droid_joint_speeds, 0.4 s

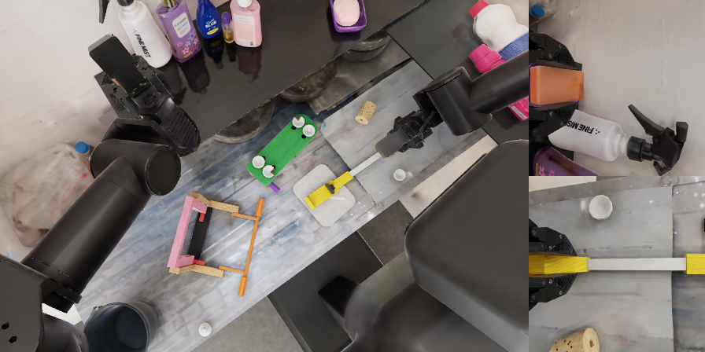R joints -88 -70 141 -128 -21 53 18, 213 -364 40, 0 -12 -99, 100 0 0, 24. L joints 82 133 66 -105 111 -9 59, 658 203 368, 87 11 -47, 13 -99 0, 50. Camera 188 155 950, 18 -12 -98, -56 -83 0

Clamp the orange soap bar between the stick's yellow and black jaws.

[0.00, 0.00, 0.00, 0.00, 0.00, 0.00, 0.00, 1.00, -0.10, -0.15, -0.20, -0.28, -0.20, 0.02, -0.06, 0.90]
